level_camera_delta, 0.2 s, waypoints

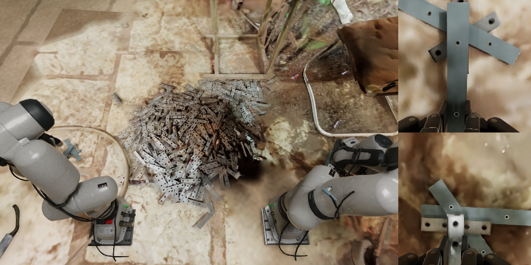R 709 1163 364, 0 100 1, 46 -1 89, 20. L -781 1173 398, 0 100 0, 92 0 -39, 23. Camera 1214, -1 90 44, 100 1 0

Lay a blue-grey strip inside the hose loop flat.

R524494489499498500480 L492489496499494500477
